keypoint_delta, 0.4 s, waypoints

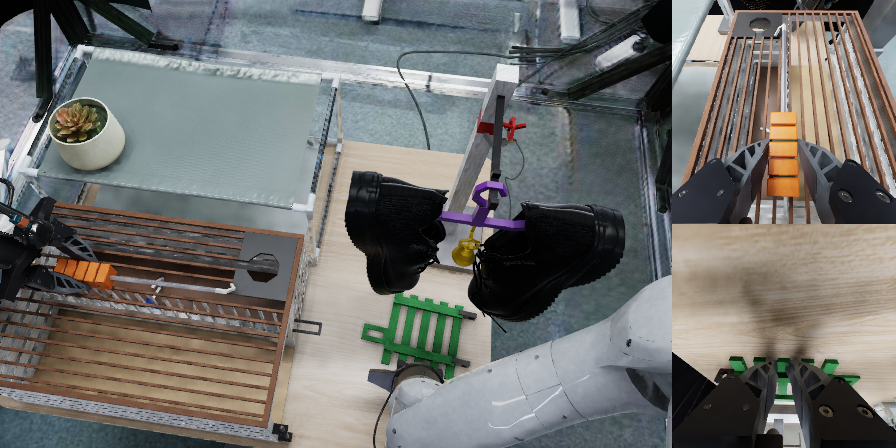R 135 915 212, 12 87 48, -97 1 24, 13. L -362 747 305, 52 85 -7, -14 0 -99, 29. Camera 928, 0 89 46, 100 0 0

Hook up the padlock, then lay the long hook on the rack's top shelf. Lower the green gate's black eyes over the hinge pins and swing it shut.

R500495496486500504512499498 L501493500503500526496501469
